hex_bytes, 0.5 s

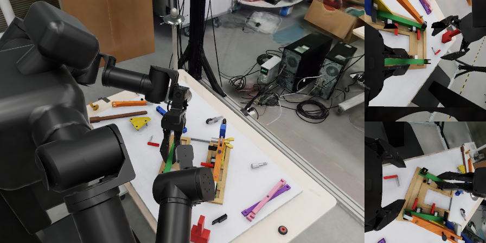R -5 927 598, -16 89 43, 98 10 16, 108. L -44 919 747, -10 87 -49, -98 1 21, 20. Camera 977, 0 70 72, 100 0 0

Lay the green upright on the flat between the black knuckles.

80080080080080080000B801802811805808800FFF
